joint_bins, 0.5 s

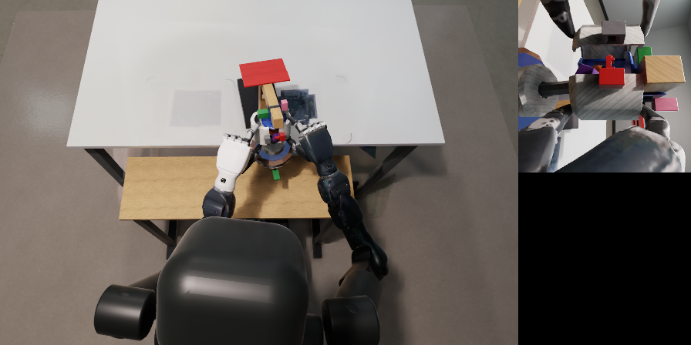R joints -26 -25 20 -12 -44 -1 -12, 482 -99 255, 67 70 -24, 30 5 95, 66, tips -1 75 171, 6 154 175, -6 102 117, -26 105 118, -44 107 116. L joints -20 -9 -21 -23 90 9 -8, 449 -21 264, 81 -53 -23, 31 7 95, 66, tips -6 64 181, -5 148 188, 9 98 122, 27 101 123, 45 104 119. Camera 12 -37 1085, 37 1 -93, 4 -100 0

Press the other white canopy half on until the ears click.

128 128 128 128 128 128 128 56 128 128 128 128 128 128 128 128 128 128 128 128 128 128 128 126 123 127 131 132 129 126 55 128 128 128 128 128 128 128 128 128 128 128 128 128 128 128
